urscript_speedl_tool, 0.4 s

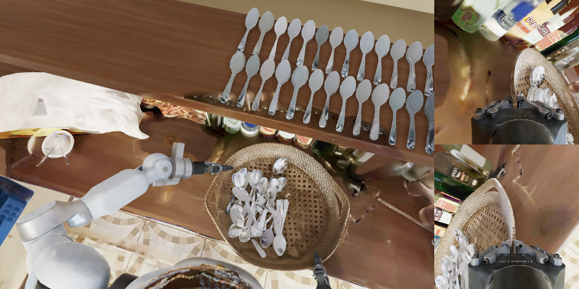R 335 1012 80, 15 56 82, 37 73 -57, 8. L 53 1014 395, 85 48 20, 52 -74 -43, 6. Camera 1050, 0 90 44, 100 0 0

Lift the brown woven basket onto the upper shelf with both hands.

speedl(in_tool([0.025, -0.045, -0.037, 0.00, 0.00, 0.00]), a=5) # right
rq_move(255) # right
speedl(in_tool([0.026, 0.047, -0.031, 0.02, 0.01, 0.00]), a=5) # left
rq_move(255) # left
